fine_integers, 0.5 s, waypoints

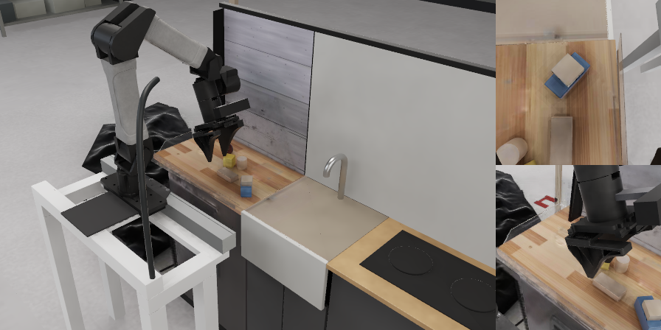R 233 -43 67, -3 -45 -89, -100 4 1, 47. Camera -515 -940 714, 60 62 -50, 72 -69 0
23286,-4337,6714,19140,-19972,4404,4658

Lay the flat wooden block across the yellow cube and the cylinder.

25422,-6297,2994,19386,-20307,4003,4652
